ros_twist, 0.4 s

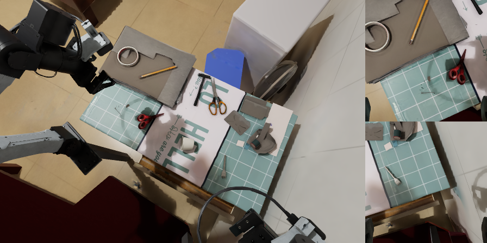R 276 -257 319, 45 -1 -89, -1 -100 1, 98. L 264 324 274, 44 -7 -89, -8 -100 4, 98. Camera 236 -34 815, 16 16 -97, 71 -70 0

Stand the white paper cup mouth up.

right_twist: {linear: {x: 0.000, y: 0.000, z: 0.000}, angular: {x: 0.00, y: 0.00, z: 0.00}}
right_gripper: {position: 0.098}
left_twist: {linear: {x: -0.013, y: -0.115, z: -0.091}, angular: {x: -0.08, y: -0.21, z: -0.32}}
left_gripper: {position: 0.098}
